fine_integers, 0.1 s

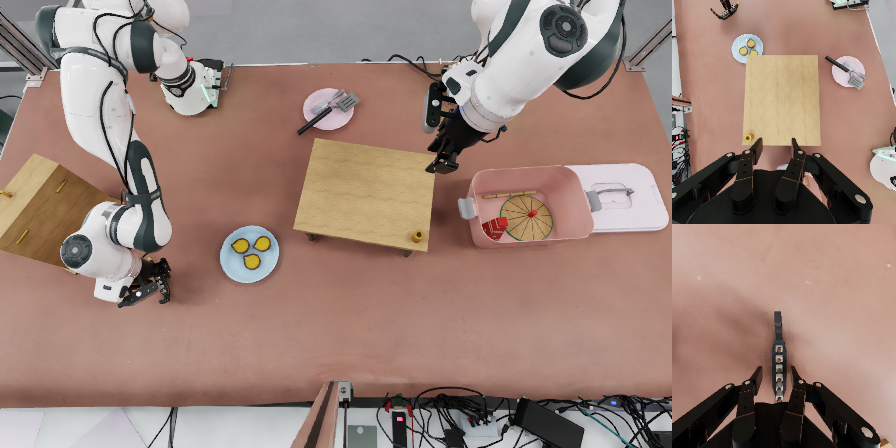R 672 -532 26, -2 -1 -100, 53 -85 0, 48. L 475 236 382, -5 -24 -97, -98 18 0, 50. Camera 869 35 1046, -34 -2 -94, 0 100 -2
67221,-53234,2561,30141,8576,-327,4831,47481,23587,38204,18805,-22603,2277,5046

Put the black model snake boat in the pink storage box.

68023,-53167,1716,30247,8544,-37,4776,47483,23593,38203,18804,-22607,2278,4978
